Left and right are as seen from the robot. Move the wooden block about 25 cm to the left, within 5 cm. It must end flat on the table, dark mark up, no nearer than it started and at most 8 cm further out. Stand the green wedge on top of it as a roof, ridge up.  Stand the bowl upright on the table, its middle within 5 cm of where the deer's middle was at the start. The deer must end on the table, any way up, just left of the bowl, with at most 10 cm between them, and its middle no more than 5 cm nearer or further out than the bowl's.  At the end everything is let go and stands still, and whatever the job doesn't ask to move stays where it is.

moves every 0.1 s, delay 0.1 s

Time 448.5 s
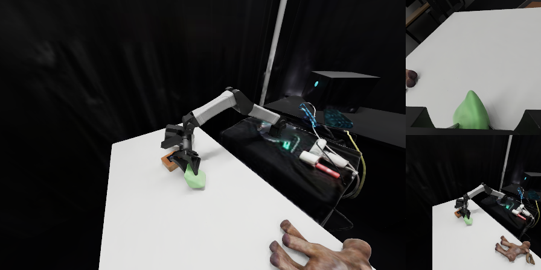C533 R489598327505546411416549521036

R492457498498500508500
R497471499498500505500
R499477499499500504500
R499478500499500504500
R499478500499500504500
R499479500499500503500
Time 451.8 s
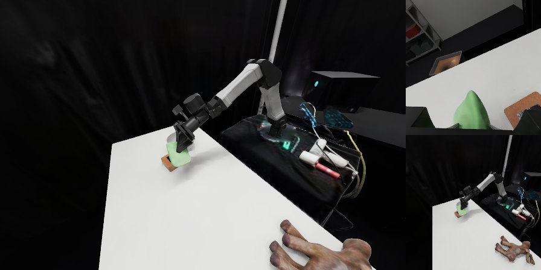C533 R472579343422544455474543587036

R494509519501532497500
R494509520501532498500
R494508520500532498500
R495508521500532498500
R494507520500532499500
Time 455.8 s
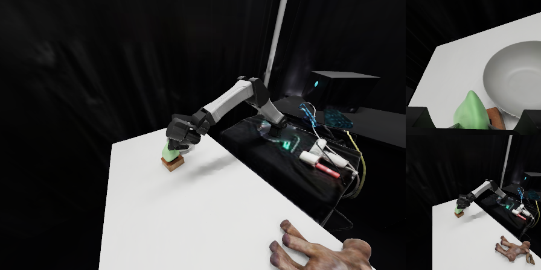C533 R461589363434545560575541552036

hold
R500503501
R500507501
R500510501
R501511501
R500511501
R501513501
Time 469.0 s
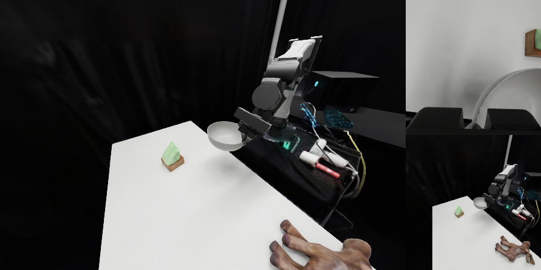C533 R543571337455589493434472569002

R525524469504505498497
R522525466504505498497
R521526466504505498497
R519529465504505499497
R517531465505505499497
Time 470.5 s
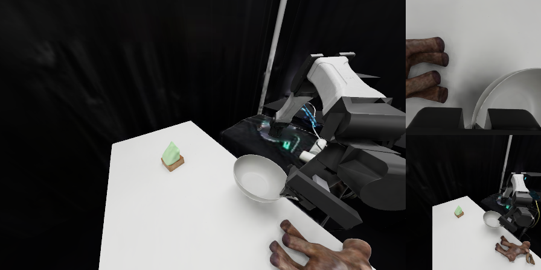C533 R559589298457590496438474574002

R506540497506500499497
R506535500506500499497
R505533502506500499497
R506532504507500499497
R506535506507500499497
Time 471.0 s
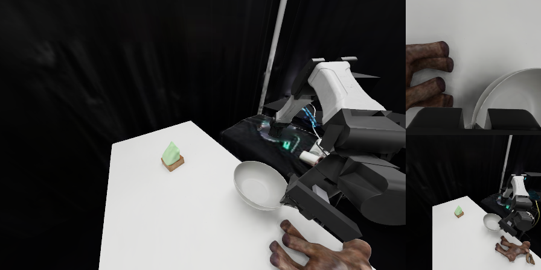C533 R559593295456590495439474575002

R506537506507500499497
R506537508508499499497
R508540512509499498497
R508539513510499498497
R509537515511499498497
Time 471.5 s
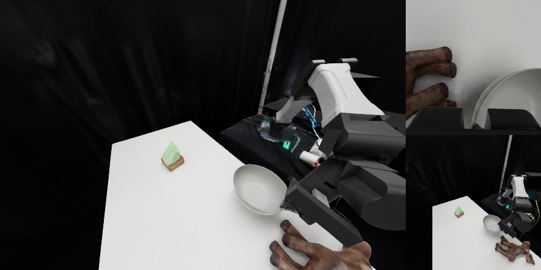C533 R559595293455589493439476576002

R509535514510499498497
R509533514510499498497
R508533514510499498497
R508533514510500498497
R507529513509500498497
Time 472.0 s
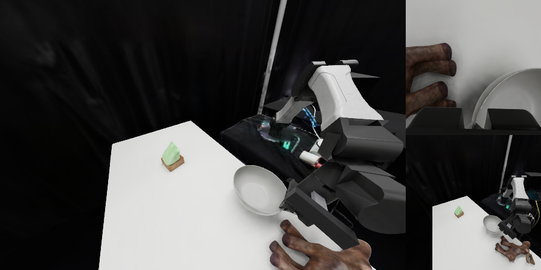C533 R559598294456590495439474575002

R505517508505500499538
R501504503501500500538
R499499499499500500530
R501499499499500499509
hold
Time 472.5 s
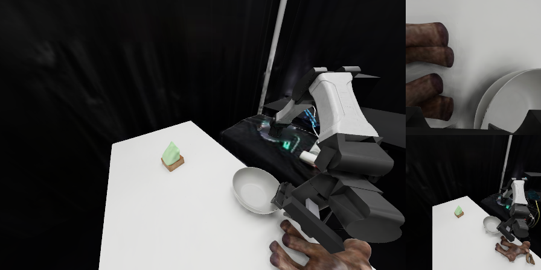C533 R561604297456590501438469573041

hold
hold
hold
hold
hold
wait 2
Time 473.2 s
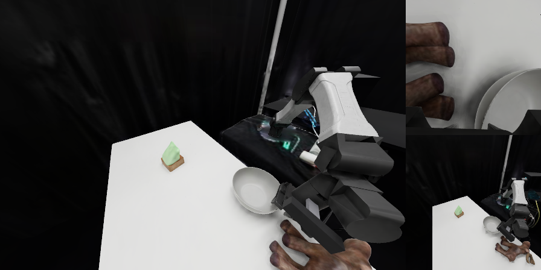C533 R561604297457590501438470573041

hold
R499498500
R499498500
R499498500
R499498500
R499498500
R499498500
R499498500
R499498500
R499482500
R500466500499499501500
R499445496497499502500
R496428488492499503500
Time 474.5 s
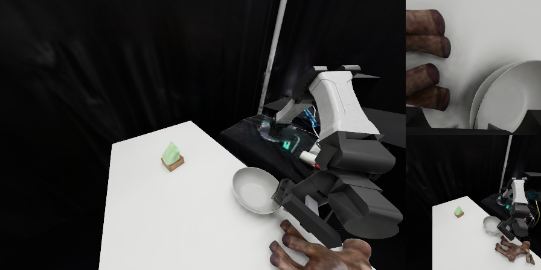C533 R562601301459591505437468571041

R489426489489498504500
R485432495488496504500
R477458508490494504500
R468480519491493503500
R464497530494492503500
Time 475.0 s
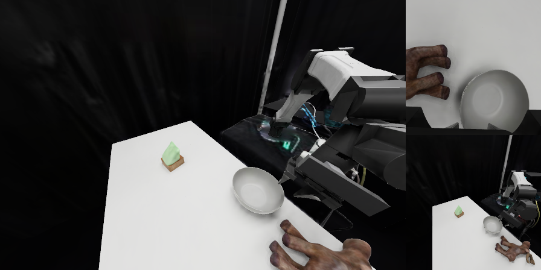C533 R556577299453588487437477574041

R467508536497491502505
R470510534497490501505
R472508532497489501505
R471506530496489502500
R471506530495489502500
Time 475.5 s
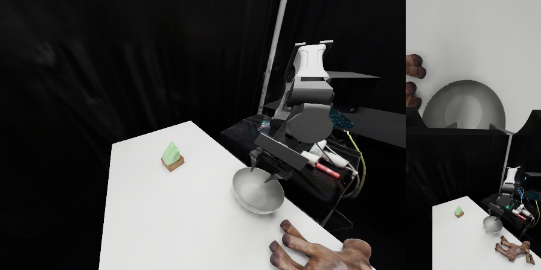C533 R542580312451583475434482573046

R472507529495489502500
R472508529495488502506
R473509528495488502506
R474509528495488501500
R474509527495488501500
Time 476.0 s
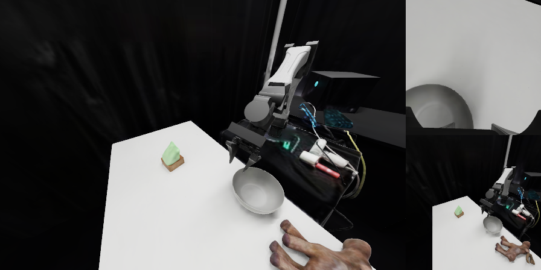C533 R528583325449578463429487570051

R473508526494488502500
R474508525493487503500
R474508525493487503506
R474508524492487502506
R474509523492487502500
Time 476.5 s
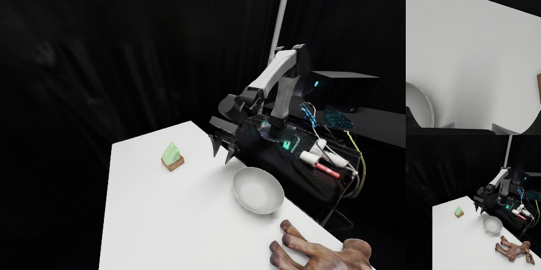C533 R514585337449570450425491565057

R475514523493488502500
R476521523493488500500
R477524523494488499500
R475522523493488500506
R469516521491488503506
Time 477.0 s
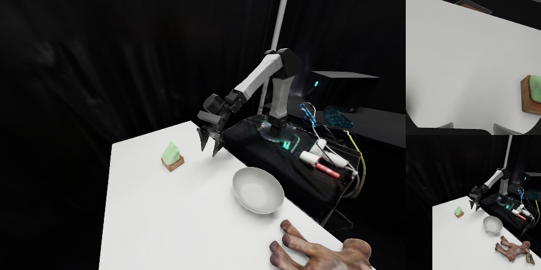C533 R504589350452563439419497559059

R464508520490488505500
R462504520490488506500
R462504520490488506500
R464506520491489506500
R465508522491489505506
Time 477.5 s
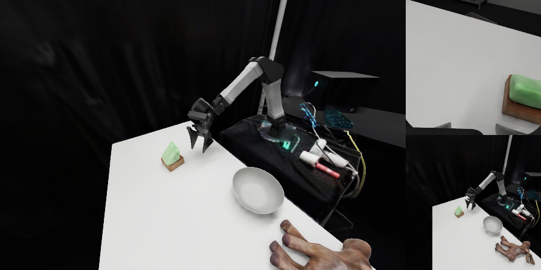C533 R490592360456552427415500552063

R466509523490489505506
R465509524490490506500
R465509524490490506500
R465510524490490506500
R465510524490490507500
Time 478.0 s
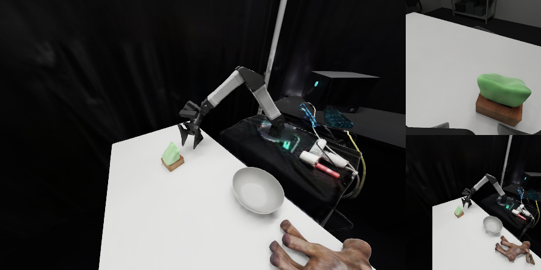C533 R477595371462541417410504544069

R468514519491491507500
R471517513491492507500
R476519507492493506500
R486516503495495504500
R491517500496496503500
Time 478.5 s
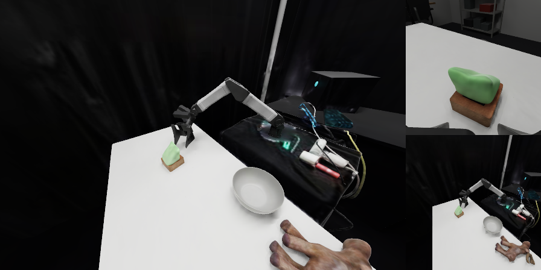C533 R467599377466530411407503536069

R492516498497497502500
R491518498498498502500
R492520498
R493519497498499501500
R493519497
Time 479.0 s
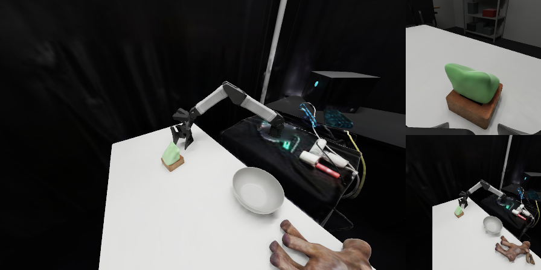C533 R465602376467527409406500534069

R494519497498499499500
R495520497498499498500
R496517497
R497514498
R497511498
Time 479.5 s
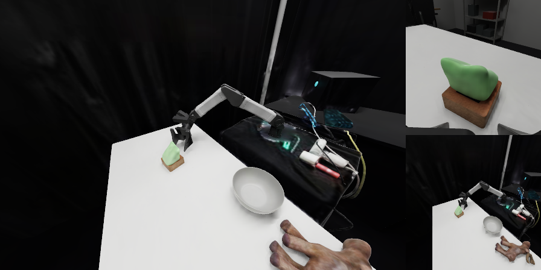C533 R464604376468525409406501534069

R497511498
R497511498
R497511498
R498510498
R499507498
R499503498
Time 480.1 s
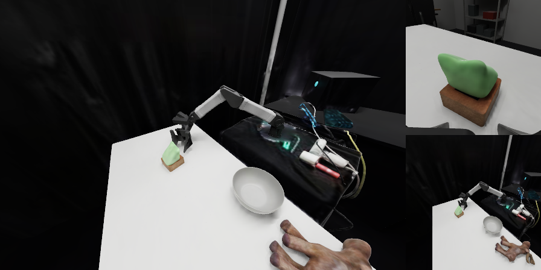C533 R464607376468525409406502534069

R499499498
R499499498
hold
hold
hold
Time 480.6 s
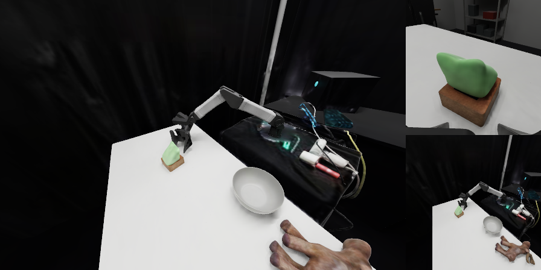C533 R463607375468525409406502533069

hold
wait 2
R498502492
R496503484
R497504477500499498500
R499507474500499495500
